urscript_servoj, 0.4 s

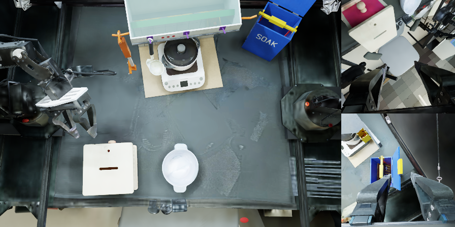R joints -100 -16 13 39 82 -71, 322 -386 301, 26 57 -78, 88 -48 -6, 37. L joints 12 -37 42 -49 71 -54, -109 223 268, -65 -41 -64, -2 -83 55, 54. Camera -177 14 870, 20 0 -98, 2 -100 0
servoj([-1.7509, -0.2731, 0.2320, 0.6751, 1.4380, -1.2325]) # right
rq_move(106) # right
servoj([0.2099, -0.6378, 0.7251, -0.8550, 1.2327, -0.9505]) # left
rq_move(37) # left

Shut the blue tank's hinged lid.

servoj([-1.7475, -0.2778, 0.2368, 0.6653, 1.4285, -1.2241]) # right
rq_move(105) # right
servoj([0.2130, -0.6465, 0.7252, -0.8577, 1.2380, -0.9440]) # left
rq_move(35) # left
